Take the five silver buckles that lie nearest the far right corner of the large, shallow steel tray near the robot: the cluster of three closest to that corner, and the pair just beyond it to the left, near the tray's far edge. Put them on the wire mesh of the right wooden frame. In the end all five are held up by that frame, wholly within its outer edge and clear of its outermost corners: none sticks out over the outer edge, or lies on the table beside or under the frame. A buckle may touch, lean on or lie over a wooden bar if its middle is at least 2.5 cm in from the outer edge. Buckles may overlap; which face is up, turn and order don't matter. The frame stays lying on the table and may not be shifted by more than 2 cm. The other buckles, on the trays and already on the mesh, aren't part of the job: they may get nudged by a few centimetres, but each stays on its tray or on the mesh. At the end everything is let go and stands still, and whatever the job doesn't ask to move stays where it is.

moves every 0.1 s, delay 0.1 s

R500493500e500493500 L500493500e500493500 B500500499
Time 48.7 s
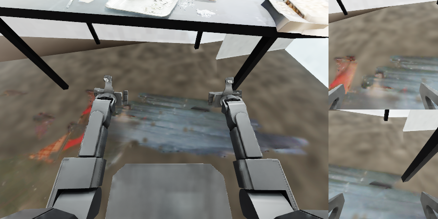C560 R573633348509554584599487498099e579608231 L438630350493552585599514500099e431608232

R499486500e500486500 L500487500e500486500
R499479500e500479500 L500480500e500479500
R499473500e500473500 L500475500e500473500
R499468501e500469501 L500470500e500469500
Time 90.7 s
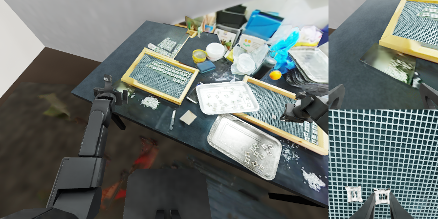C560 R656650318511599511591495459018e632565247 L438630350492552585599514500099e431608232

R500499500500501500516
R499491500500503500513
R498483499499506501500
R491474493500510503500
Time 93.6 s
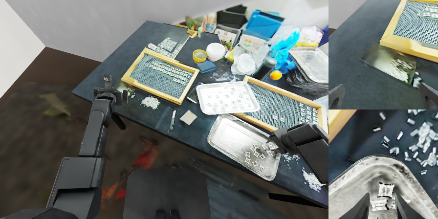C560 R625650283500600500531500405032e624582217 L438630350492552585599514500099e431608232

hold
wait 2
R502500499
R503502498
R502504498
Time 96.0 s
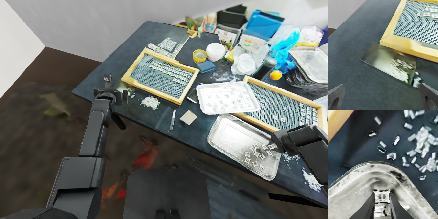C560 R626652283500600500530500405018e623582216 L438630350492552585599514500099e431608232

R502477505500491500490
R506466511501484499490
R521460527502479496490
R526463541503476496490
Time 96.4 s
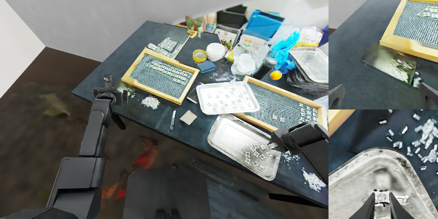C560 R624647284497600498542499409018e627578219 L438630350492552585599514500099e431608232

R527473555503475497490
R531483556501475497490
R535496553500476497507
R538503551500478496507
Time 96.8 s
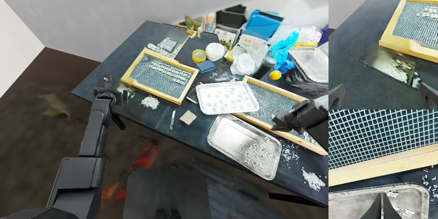C560 R629641304496600500575503434004e633569232 L438630350492552585599514500099e431608232

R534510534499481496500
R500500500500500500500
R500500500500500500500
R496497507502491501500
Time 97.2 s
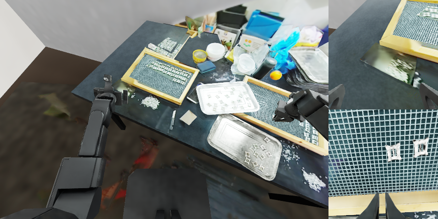C560 R635645313499600499585501448008e632567243 L438630350492552585599514500099e431608232

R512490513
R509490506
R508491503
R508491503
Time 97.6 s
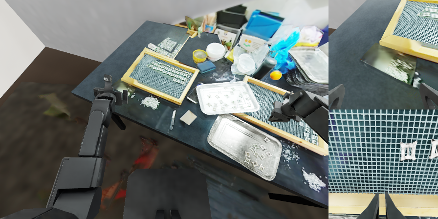C560 R634645314498600499588502452008e632567243 L438630350492552585599514500099e431608232

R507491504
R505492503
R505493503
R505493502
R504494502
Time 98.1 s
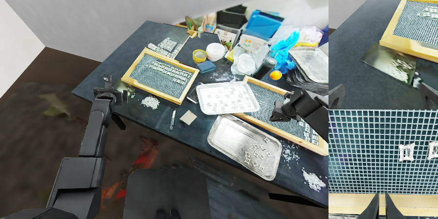C560 R635645315498600500587502451008e632567243 L438630350492552585599514500099e431608232

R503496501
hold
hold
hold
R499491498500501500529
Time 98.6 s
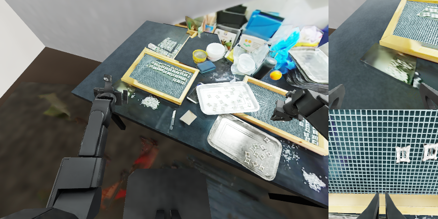C560 R636644315499600501587501451008e632566243 L438630350492552585599514500099e431608232

R498483497500503500529
R493481484500506500518
R486485469500508500500
R475499450498507501500
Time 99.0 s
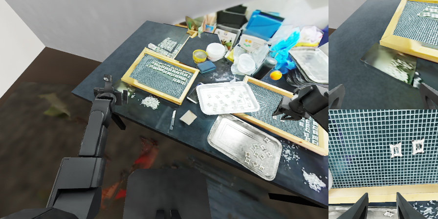C560 R636636313501600502583500444036e634564239 L438630350492552585599514500099e431608232

R469507443499507501500e508495459
R471519452499507502500e501504467
R479525463499506501500
R487525482500508501500
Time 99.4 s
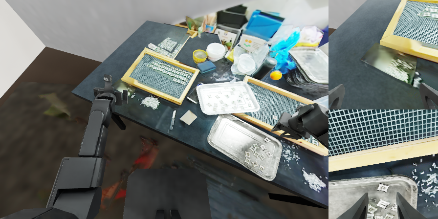C560 R629639295503600502575499434036e636564227 L438630350492552585599514500099e431608232

R484526488499506503500
R488521493498503503500
R493517492497502503500
R496512493498501502500
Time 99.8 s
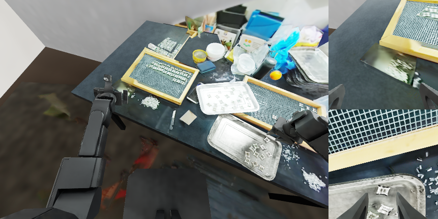C560 R627645293503600503571500429036e634568224 L438630350492552585599514500099e431608232

R494510494
R492509494
R492509494
R492509494
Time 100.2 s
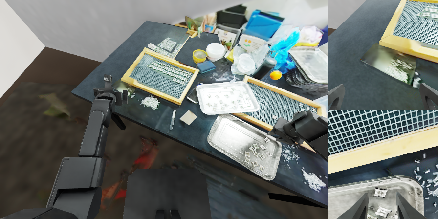C560 R627645293503600503570500429036e634568224 L438630350492552585599514500099e431608232

R494507494
R498504495
R499502497
R499501499
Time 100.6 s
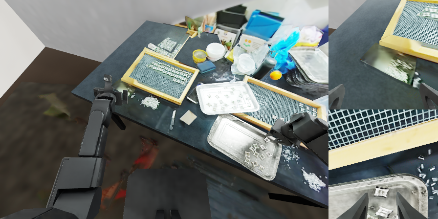C560 R626647292502600502570500429036e633570224 L438630350492552585599514500099e431608232

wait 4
R496501498499501501500
R493503496498502502500
R492505497
R494506498
R497506498
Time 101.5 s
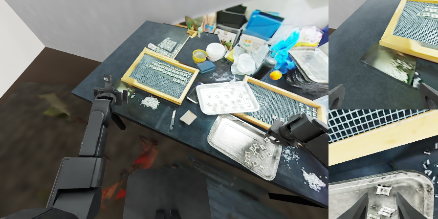C560 R624649291499600501569501427036e632571224 L438630350492552585599514500099e431608232

R500505498
R501503498
hold
hold
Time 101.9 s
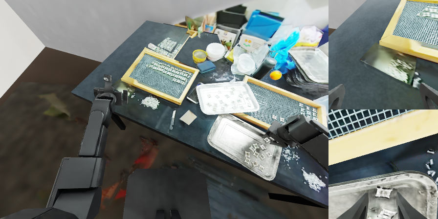C560 R624650291499600500568501427036e632572224 L438630350492552585599514500099e431608232

hold
R500501499
R500502498
R500503499
R500504499
R500503500
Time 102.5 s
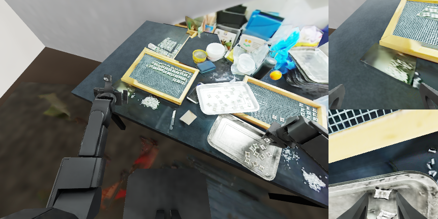C560 R623651290499600500569500427036e631572224 L438630350492552585599514500099e431608232

R500503501
R500502501500500500488
R500501501500500500487
R500501501500499500491
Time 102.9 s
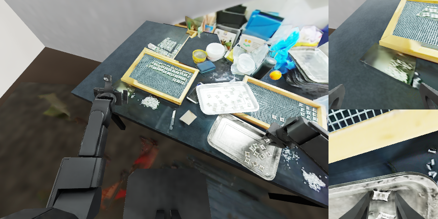C560 R624652290499600500568500427028e631573224 L438630350492552585599514500099e431608232

hold
hold
hold
R499501500500500500487
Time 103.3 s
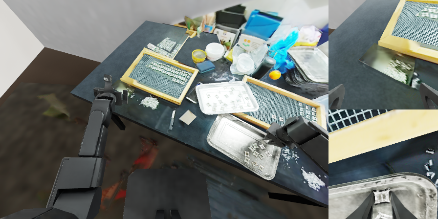C560 R624652290499600500568500427023e631573224 L438630350492552585599514500099e431608232

R499501501500500500487
R499501501500499500491
R499501501500499500492
R499501501500499500492
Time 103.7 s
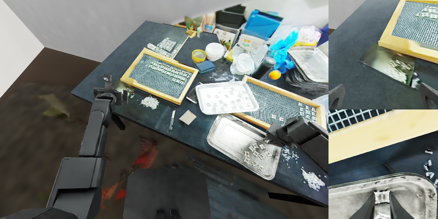C560 R624652290499600500568500427018e631572224 L438630350492552585599514500099e431608232

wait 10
R499496501
R499490501
R501479503500495499490
R503469507501491499490
R517463521502489498490
R525464533502488497490
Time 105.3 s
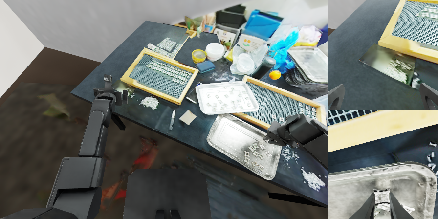C560 R622647290497600498574501432018e633569225 L438630350492552585599514500099e431608232

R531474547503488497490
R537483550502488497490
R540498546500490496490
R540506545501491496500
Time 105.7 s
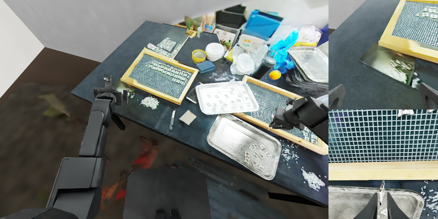C560 R630641306497600500587502450007e635564235 L438630350492552585599514500099e431608232

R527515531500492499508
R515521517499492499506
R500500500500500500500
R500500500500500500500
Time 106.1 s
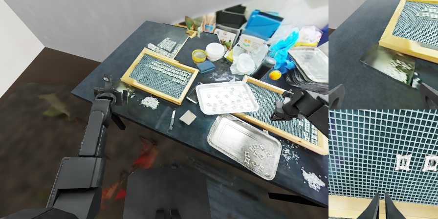C560 R638647316499600499592500461007e632565246 L438630350492552585599514500099e431608232

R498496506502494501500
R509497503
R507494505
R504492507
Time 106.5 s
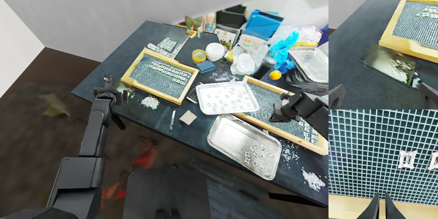C560 R636648315497600499593502463007e632565245 L438630350492552585599514500099e431608232

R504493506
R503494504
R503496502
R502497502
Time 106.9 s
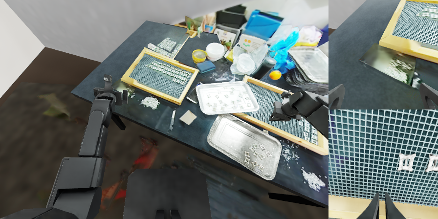C560 R637647316498600499593502463007e632565246 L438630350492552585599514500099e431608232

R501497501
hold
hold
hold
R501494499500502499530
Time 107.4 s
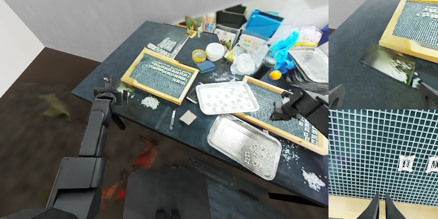C560 R637646316498600500593502463007e632565246 L438630350492552585599514500099e431608232

R500488498500503499530
R495484490501504499519
R492482483501505500500
R484490472499505501500
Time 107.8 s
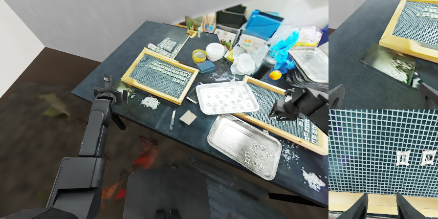C560 R636642315501600501591500458037e633564243 L438630350492552585599514500099e431608232

R479495469500505500500
R477501472500503501500
R481503476500503501500e504496484
R489501485e504495491
